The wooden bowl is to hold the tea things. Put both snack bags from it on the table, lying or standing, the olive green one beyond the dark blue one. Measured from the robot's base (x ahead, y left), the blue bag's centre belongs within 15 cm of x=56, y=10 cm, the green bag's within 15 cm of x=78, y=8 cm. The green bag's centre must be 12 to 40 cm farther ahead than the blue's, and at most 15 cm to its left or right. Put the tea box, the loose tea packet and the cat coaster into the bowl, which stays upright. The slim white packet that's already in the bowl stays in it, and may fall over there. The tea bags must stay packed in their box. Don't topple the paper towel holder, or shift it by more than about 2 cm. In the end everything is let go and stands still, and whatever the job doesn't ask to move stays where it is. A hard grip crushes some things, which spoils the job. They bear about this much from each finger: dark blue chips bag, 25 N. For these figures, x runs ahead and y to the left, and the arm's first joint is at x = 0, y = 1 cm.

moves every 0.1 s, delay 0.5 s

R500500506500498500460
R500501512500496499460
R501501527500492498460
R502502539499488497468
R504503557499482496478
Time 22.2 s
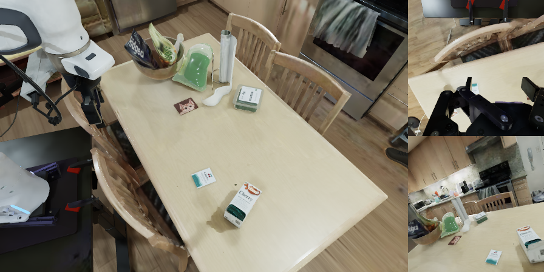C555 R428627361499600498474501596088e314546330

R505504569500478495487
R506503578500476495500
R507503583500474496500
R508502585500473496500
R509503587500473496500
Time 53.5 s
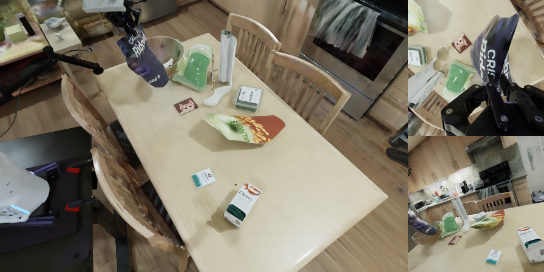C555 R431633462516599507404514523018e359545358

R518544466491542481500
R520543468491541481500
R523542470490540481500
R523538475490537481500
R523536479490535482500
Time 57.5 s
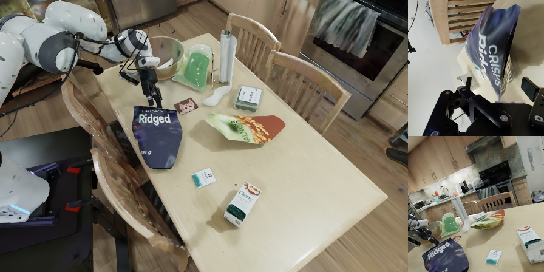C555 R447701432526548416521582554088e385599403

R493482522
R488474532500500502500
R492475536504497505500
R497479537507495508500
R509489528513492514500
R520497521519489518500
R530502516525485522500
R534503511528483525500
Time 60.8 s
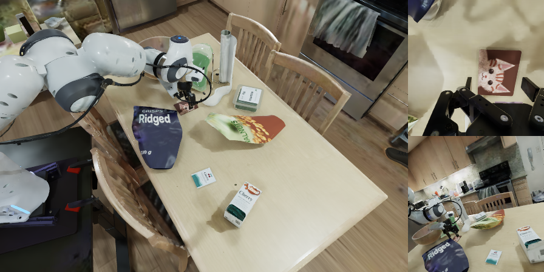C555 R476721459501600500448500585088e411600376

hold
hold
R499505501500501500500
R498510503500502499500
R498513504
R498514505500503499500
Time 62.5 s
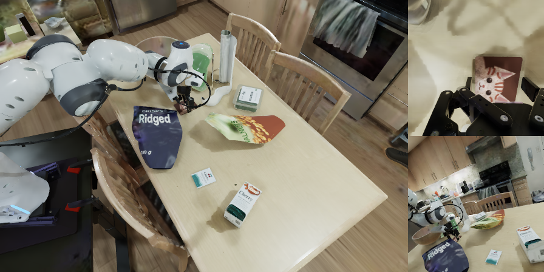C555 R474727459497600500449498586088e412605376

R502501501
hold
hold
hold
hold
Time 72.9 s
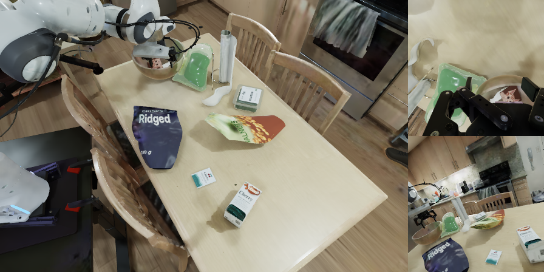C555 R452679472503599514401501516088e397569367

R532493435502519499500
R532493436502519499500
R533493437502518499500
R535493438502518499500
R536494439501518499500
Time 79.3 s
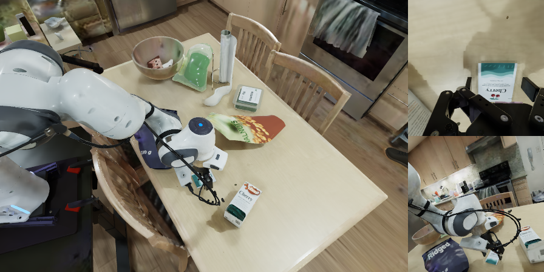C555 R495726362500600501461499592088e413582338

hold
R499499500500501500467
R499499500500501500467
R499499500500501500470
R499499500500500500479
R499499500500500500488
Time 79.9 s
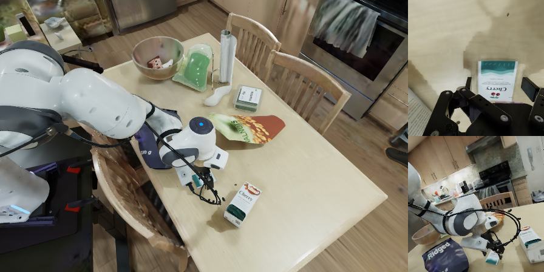C555 R496726362500600501461500592088e413582338

R499499500500500500490
R499499500500500500491
R499499500500500500491
hold
hold
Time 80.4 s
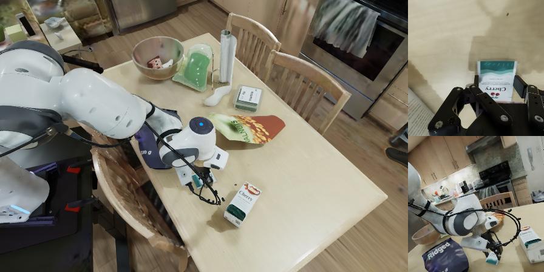C555 R496726362500600500462500592064e413582338

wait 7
R498492500
R498485500
R498469501500499500490
R496455503500498500490
R491436509501494501490
R487422515502491501490
R479420528503487501490
R473423537503484501490
R465441552503482501490
R460457564503480501490
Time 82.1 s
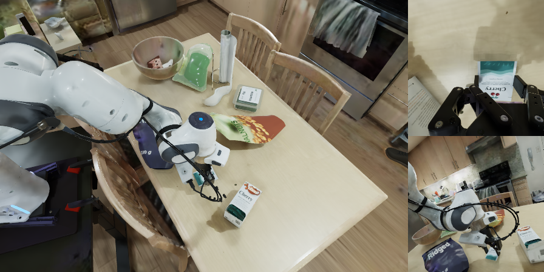C555 R497719362503600500461501592064e410577339

R458475572503479501490
R458486577503478501490
R460492578503478500490
R463493579503478499490
R466493579503478498490
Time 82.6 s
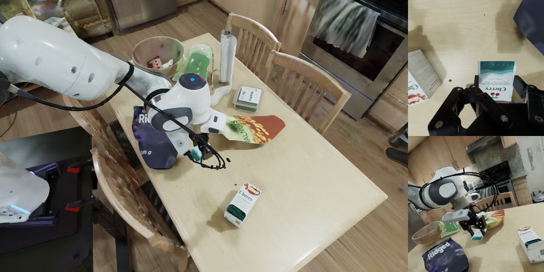C555 R494694374505600501450501586064e399564340

R469492579503478498490
R471492578503477497490
R473492579503477497490
R476492581504477497490
R478493584504478497490
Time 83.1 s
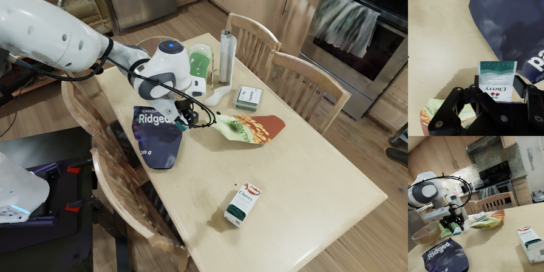C555 R478687407504600505428499569064e392559348

R480495586504478498490
R480496588504478498490
R480497588503477498490
R480497588503477499490
R480497588502478499490
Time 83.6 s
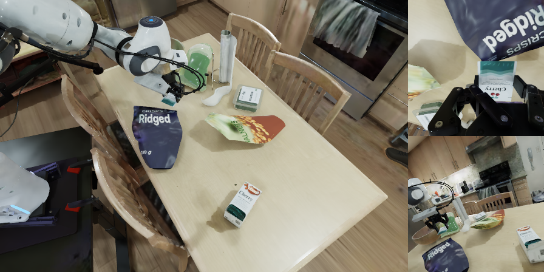C555 R463684436505599509413500549064e390559357

R481497588502478499490
R481498588502478499490
R481498589502478499490
R483500588502479500490
R484502587503480500490
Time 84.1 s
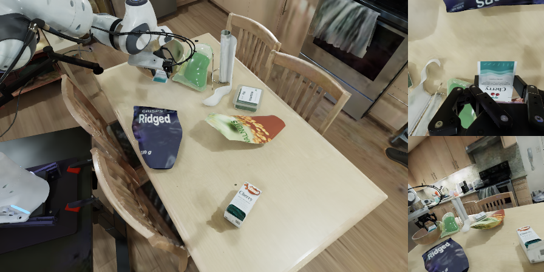C555 R450681467506599514403503524064e390564368

R490515577502482500490
R495528568502485500490
R503548552502489501490
R510563539501493501490
R516566526501496500490
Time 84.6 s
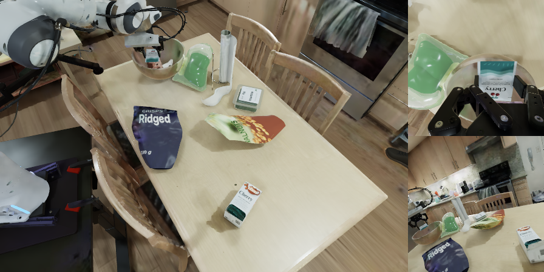C555 R437679498505598518400506498064e391575382

R518562518
R518551514
R518541511
R517531509
R516524507
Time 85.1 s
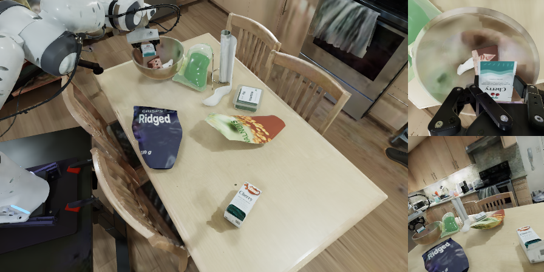C555 R429690518502598520402506483064e390593396

R516515506
R515509505
R515505504502499499524
R514504504501499499524
R514504503501499499523
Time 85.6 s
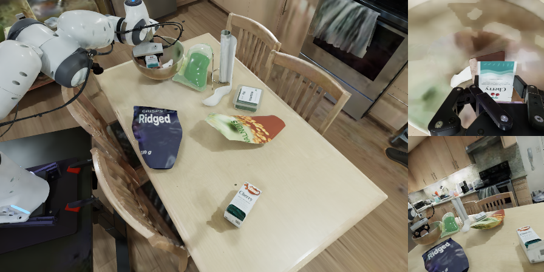C555 R430707520502598519402505483064e390606401

R513505502501499499515
R511506501501499500506
R508504500
R504502500
hold
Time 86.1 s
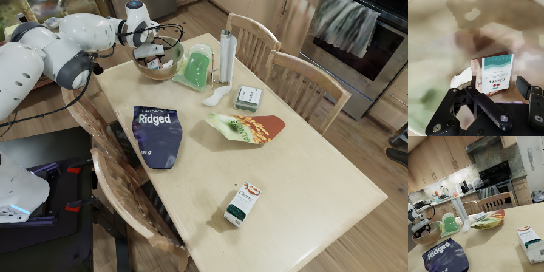C555 R431709521502598520402506482077e390609402

R499498499
R498498499
R498498499
R497498499
R497498499
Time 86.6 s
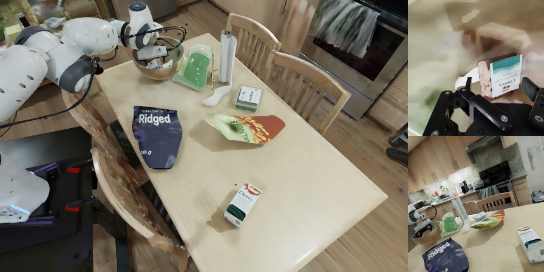C555 R434711522502598521402507482088e390612402

R498498499
R499499498
R500499498
R500499498
hold
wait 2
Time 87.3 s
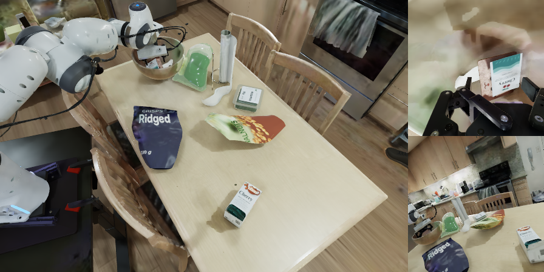C555 R434711522502598522402506482088e390613402

hold
R499493498
R499486497
R499470495
R498457492
R497439486
R497427482
R500427470498502500500
R502433459498504501500
R510452442499506502500
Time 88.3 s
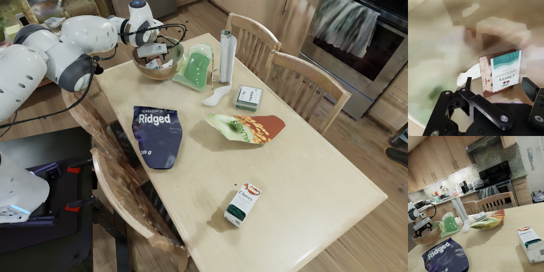C555 R435706523502598522402506481088e391609401

R516468428500508503500
R522485415501510503500
R526494410502511502500
R526498407503510501500
R525498408503510501500
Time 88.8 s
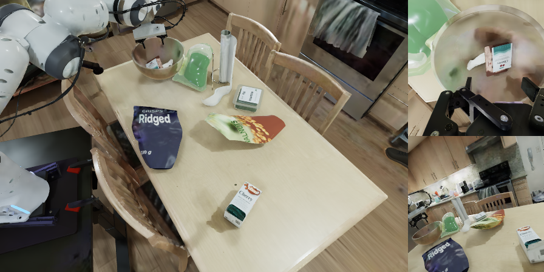C555 R438680518504597522402508481088e392592394

R525496410504510501500
R525495412504510501500
R526493413504510500500
R527493415504511500500
R529492417505511499500
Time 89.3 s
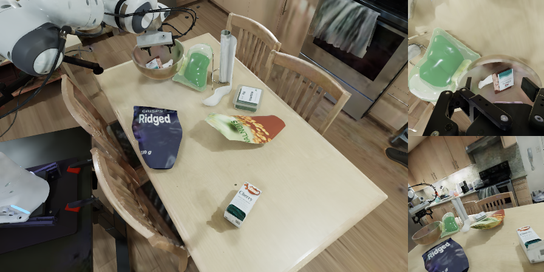C555 R450675489504598521401506492088e394573376

R530491418505511499500
R531491419505510499500
R532491420505510499500
R533491422505511498500
R534491423505511498500
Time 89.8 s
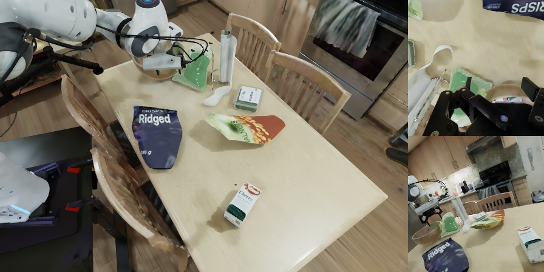C555 R463675456505597522400504503088e392562358

R535491424505511498500
R536490425505511498500
R538490424505511498500
R539490424505510498500
R539491423504510498500
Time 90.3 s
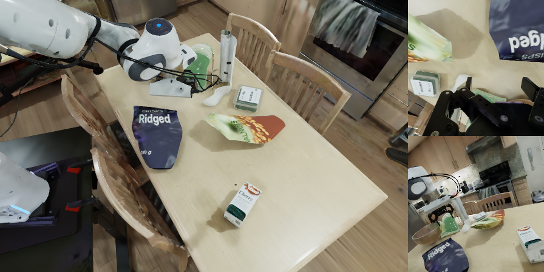C555 R474674426506597523401503514088e389556346

R540492422504510498500
R541491423504511499500
R544490424504511499500
R546490425505510499500
R549492425505510499500
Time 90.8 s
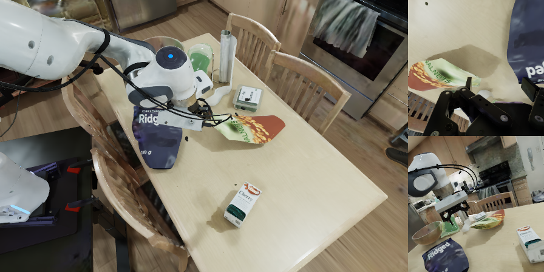C555 R488673392510596526404503527088e387554336

R550495425506510500500
R552497425506510500500
R553504430506510499500
R553510435506510499500
R551526451506510499500
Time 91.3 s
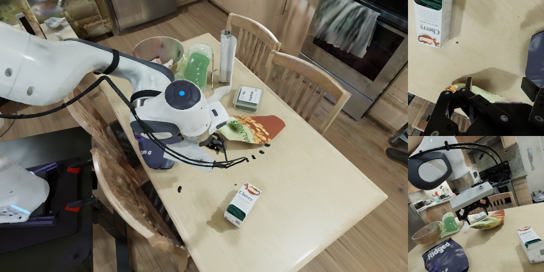C555 R499671360514596525408503538088e387555327

R549538464506509499500
R545552483505508499500
R541560496504507499500
R537557504502506498500
R534551509501506497500
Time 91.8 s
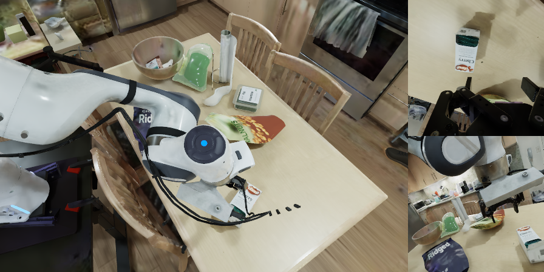C555 R512671331516595525413502549088e393562318

R530538507500506497500
R526526503499506497500
R522514498499505497500
R519507495498505498500
R517503493498504498500
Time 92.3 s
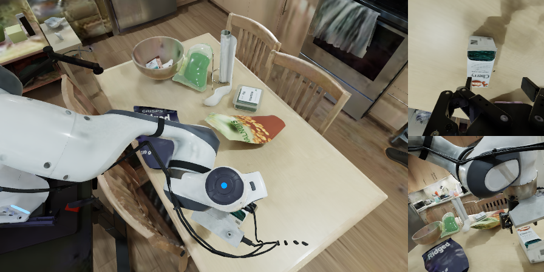C555 R521689326516594530416497554088e404575313

R515503494498504498500
R514503495498504498500
R513504495498504498500
R512504496499504498500
R509504498
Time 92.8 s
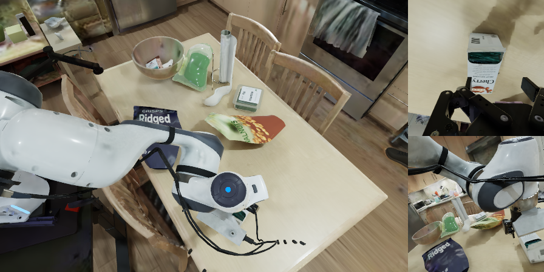C555 R524697329517594531416497555088e408581313

R505502498
R502501499
hold
hold
hold
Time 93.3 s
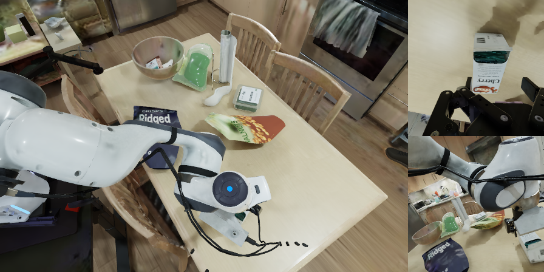C555 R527697328519594529418499557088e409582314

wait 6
R503503500500502500500
R508508500500504500500
R509513501500504500500
R510518503
R510521504
R510522505
R510522504
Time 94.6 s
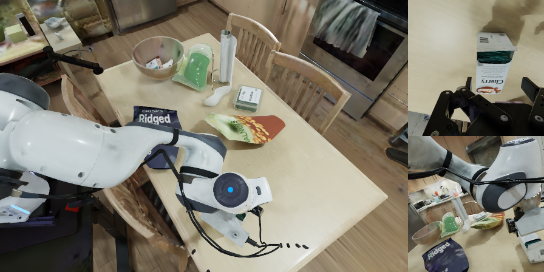C555 R528698328520594529419500559088e410584314

R511522504
R511522504
R511522504
R509520503
R507518502
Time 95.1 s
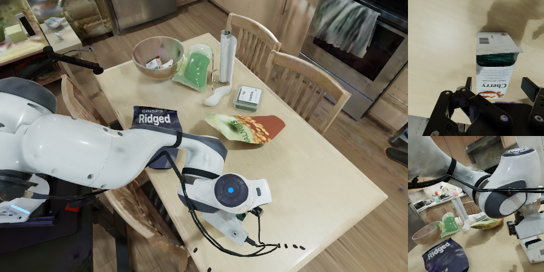C555 R529703329521594528421499561088e412587315

R506513500
R506508499
R506505498
R505503498
R504504498
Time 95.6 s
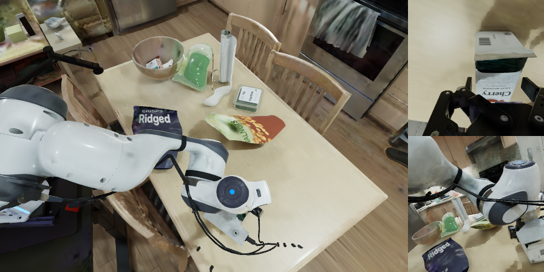C555 R531710331521594529421499561088e415592316

R504504498
R503504499
R503503499
R502502500
hold
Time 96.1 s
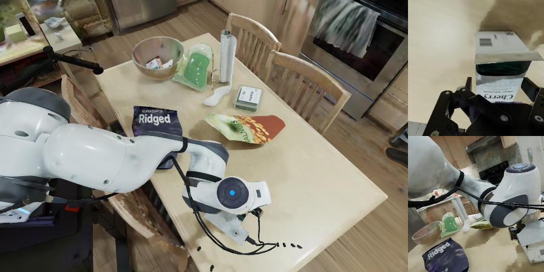C555 R531711332521593529421499561088e415593316

hold
hold
hold
hold
hold
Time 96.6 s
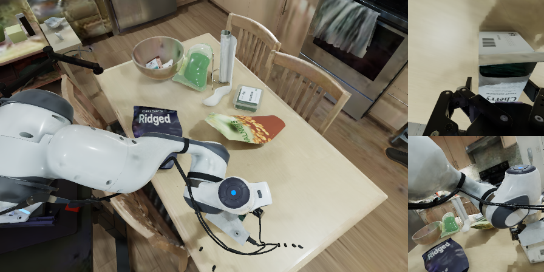C555 R533713331521594528421500561088e416595316

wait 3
R498499500500500501467
R498499500500500501467
R498499500500499501470
R498499500500499501479
R499499500500499501486
R499499500500500500486
R499499500500500500486
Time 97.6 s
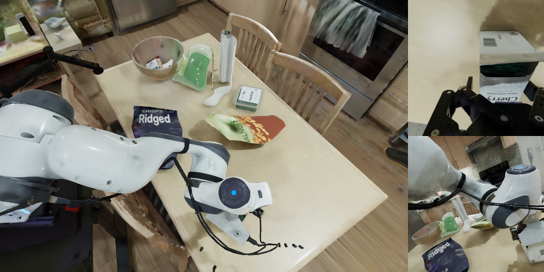C555 R533713331522594528421500561080e416595316

hold
R499493500
R499486500
R499470501
R498456502500499500490
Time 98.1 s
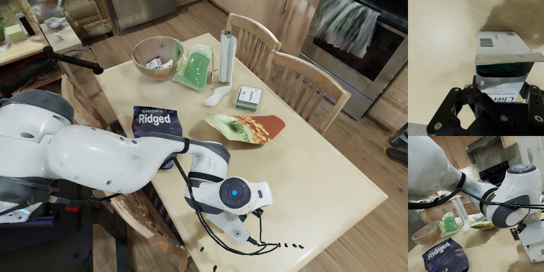C555 R533713331521594528421499561069e416594316

R496436504
R493423507500498500490
R487415515501497500490
R481413522501496500490
R471424535501495501490
R465436545502494501490
R456457560502494501490
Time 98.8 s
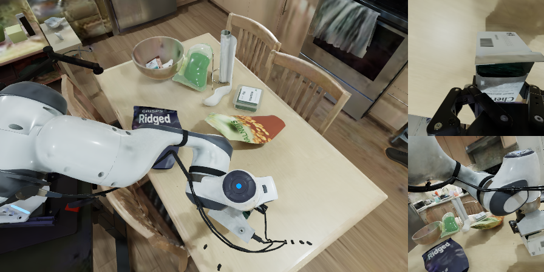C555 R534701331521594527420500560069e414589317

R451473571502493500490
R447487578502493500490
R448494581502493499490
R449496580501494498490
R450497578501494497490
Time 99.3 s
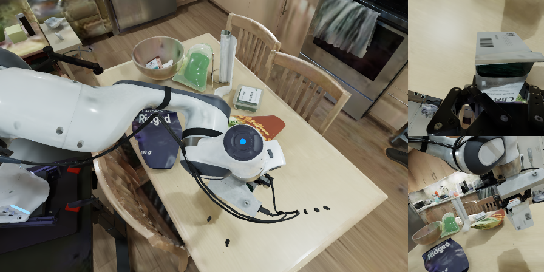C555 R531672341519594527416501555069e405573322

R451496577501495497490
R452495576501495497490
R453494575501495497490
R454494575502494497490
R454494576502494497490
